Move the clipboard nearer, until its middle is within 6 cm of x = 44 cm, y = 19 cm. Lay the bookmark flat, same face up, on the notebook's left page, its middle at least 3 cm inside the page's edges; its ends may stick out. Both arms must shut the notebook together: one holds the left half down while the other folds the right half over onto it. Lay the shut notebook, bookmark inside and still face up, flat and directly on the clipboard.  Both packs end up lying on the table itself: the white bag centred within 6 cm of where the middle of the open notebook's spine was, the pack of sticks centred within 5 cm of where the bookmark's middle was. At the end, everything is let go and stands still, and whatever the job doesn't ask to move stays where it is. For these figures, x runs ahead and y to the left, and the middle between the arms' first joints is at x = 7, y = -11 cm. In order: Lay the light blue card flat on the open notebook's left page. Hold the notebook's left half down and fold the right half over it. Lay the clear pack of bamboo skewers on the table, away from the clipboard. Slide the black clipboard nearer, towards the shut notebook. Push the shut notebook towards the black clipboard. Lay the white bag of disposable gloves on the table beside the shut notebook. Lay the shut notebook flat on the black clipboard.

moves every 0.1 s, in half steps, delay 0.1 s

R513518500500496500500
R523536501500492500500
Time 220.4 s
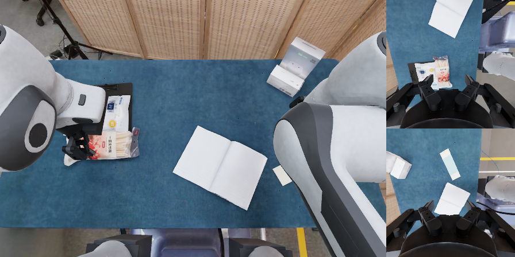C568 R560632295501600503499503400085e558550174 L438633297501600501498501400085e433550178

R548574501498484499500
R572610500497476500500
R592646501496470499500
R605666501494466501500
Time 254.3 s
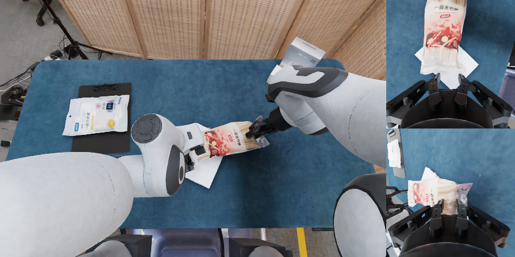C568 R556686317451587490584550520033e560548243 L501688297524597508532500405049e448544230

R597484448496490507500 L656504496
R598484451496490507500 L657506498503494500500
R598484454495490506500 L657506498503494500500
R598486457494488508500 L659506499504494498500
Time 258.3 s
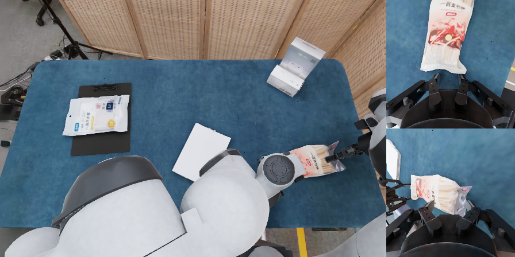C568 R626702301450585485581552526085e585565262 L568707283524597510537500407049e486566240

L506496502
hold
hold
hold
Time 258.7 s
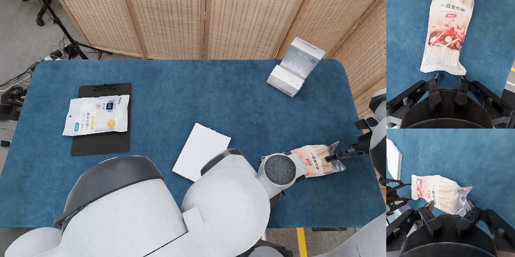C568 R626702301449585485581553526085e585565262 L569706283524597510538500407049e487567240

hold
R504488501 L491484498
R507478501 L483472496
R509460502 L477442494
R513444500 L471412491
R510430498 L451398496
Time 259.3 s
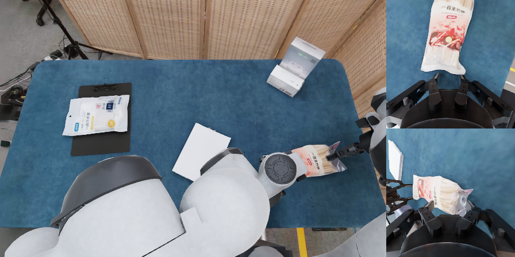C568 R626700302449585485580553526085e585565262 L570704284525596510537500407049e485565239

R508422494 L432394504
R494426492497504495500 L400420521499502504500
R479432491495506493500 L375448535498504506500
R461452488495510493500 L346474552498508509500
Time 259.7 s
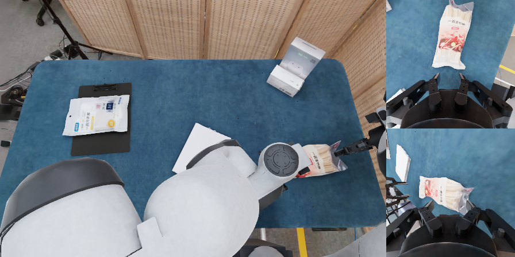C568 R628691304448585486580553527085e584562259 L565691287525596511538500408049e477558237

R443468484494514492500 L330486562495508509500
R426484480494520492500 L319490566495510509500
R418496479496524489500 L319490566494512508500
R399500481497528487500 L321488563492514509500
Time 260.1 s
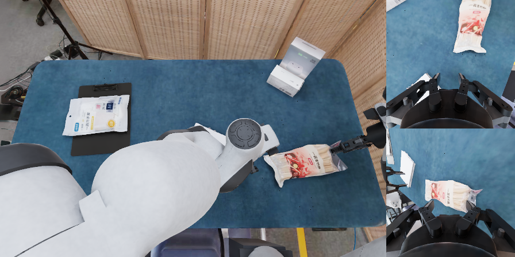C568 R621687304448585487582553521085e581558254 L542690301521597511536502407049e467553241

R382500483499530486500 L325486561492514509500
R363496483500530487500 L331486560494514508500
R352492484501530486500 L334486560494514508500
R348490483503532487500 L334488560492514506500
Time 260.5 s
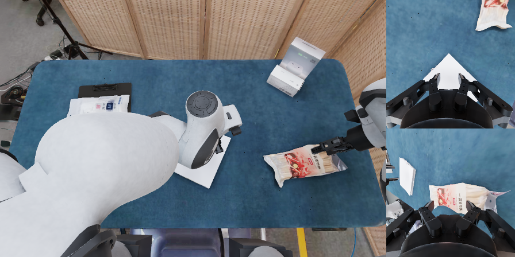C568 R606689304451587491586550510085e575552248 L516690316516598509531503405049e457551244

R346488482503532487500 L334490563492514506500
R349486479503532487500 L337490565493514505500
R352488479503532487500 L343490570493514505500
R354488478503532487500 L348492574493516505500
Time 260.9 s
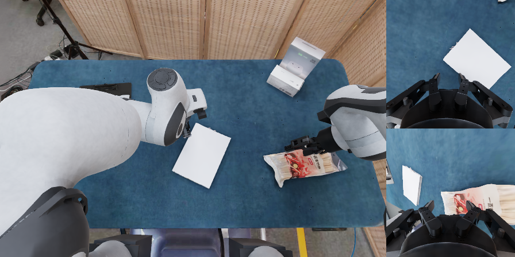C568 R582689304454589498589546497085e568546237 L486689331512599506526503403049e450551248

R356490477502532488500 L351494577493516505500
R359490477502532488500 L350500581494516508500
R361490476502532488500 L350504584494516508500
R364492476503532487500 L351508587492516509500
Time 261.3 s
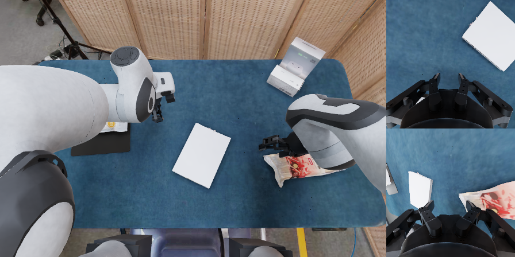C568 R562688304457590503589543485085e563544230 L465688342509599505521503402049e445552252

R366492477503532487500 L351508590492518509500
R370498476503530487500 L350510591492518509500
R374504477503530487500 L351510592494518508500
R387512480503528487500 L353514594492516506500
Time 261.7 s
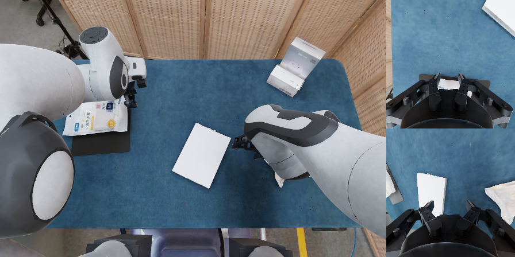C568 R540688303461592509588540473085e558543226 L440687356504600503516503401049e440556260

R399520481500526487500 L353520596493514505500
R423526483500522487500 L365534591493514505500
R442532488500520487500 L377546586495512503500
R464538496500516490500 L408554567493510502500
